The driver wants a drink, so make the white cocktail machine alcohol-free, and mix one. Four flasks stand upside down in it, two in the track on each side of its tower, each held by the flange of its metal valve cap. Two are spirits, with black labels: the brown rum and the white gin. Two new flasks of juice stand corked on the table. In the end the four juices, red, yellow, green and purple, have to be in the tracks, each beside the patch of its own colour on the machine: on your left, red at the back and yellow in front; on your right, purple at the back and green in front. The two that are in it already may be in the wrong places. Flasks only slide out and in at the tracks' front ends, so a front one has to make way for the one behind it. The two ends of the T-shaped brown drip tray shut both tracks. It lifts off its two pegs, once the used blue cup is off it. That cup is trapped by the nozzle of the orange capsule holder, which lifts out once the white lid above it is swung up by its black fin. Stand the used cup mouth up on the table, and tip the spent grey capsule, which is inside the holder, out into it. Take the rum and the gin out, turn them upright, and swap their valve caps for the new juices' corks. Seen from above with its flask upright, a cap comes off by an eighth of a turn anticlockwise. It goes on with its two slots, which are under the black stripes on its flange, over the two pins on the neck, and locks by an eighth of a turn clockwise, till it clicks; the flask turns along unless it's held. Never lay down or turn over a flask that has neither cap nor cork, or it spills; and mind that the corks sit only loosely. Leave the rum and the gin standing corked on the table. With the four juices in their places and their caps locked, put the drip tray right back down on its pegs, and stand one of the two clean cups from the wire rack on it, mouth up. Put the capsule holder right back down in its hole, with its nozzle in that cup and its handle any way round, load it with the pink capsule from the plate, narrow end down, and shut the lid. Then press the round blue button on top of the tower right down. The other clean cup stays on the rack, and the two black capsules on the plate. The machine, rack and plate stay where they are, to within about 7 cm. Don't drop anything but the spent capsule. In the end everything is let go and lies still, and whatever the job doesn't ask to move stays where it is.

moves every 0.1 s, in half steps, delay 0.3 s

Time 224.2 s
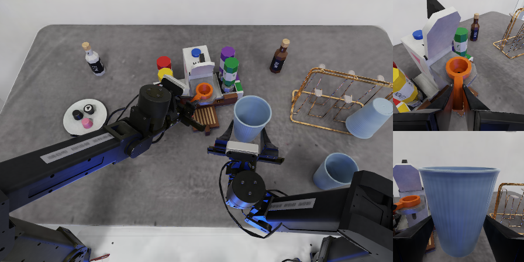C562 R533639327519503598598501481068 L500642347553550568579500438014

L499506499
L499506499
L499490499
L499476499
L499464496
L500452494
L502442490
L502440485
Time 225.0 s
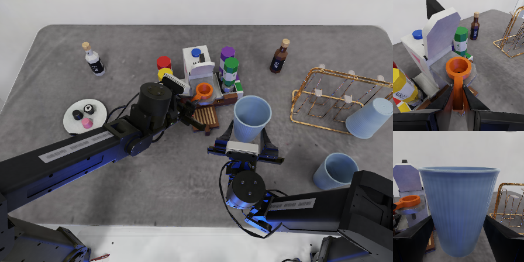C562 R533639327519503598598501481068 L500641347553552567579500438014

L501438477
L498438469
L498448466502500496490
L500458465
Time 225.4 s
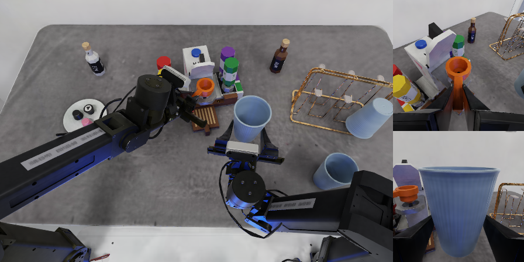C562 R533639327519503598598501481068 L500633344553553566578501437014

R471516489497494500490 L498472480
R443532479494488500490 L499480493
R415550470491482503490 L497484503
R405560465491478503490 L500482503504498496490
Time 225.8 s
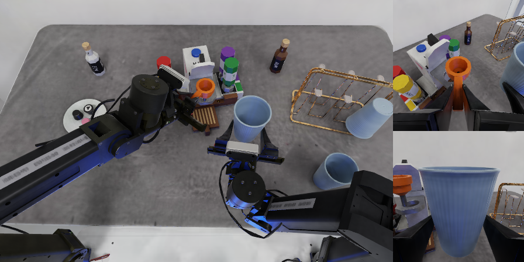C562 R532640326519504598598500481068 L500626338554553566577501436014

R403560495494490503490 L500482503504498496490
R404554529500502503490 L498482504504498496490
R400548554504510502490 L500484503
R399544561506514500490 L500488503
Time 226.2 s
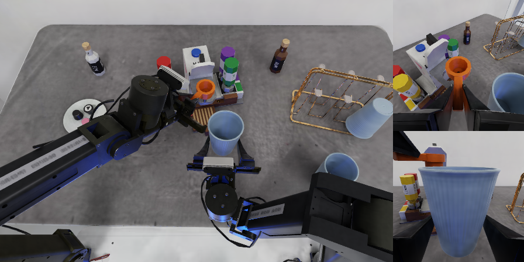C562 R516649321507508599600499493068 L500626337554553566577500436014

R404536559506514500490 L500492503
R413534553504512499490 L500496500
R436528537503510497490
R457524527500506494490
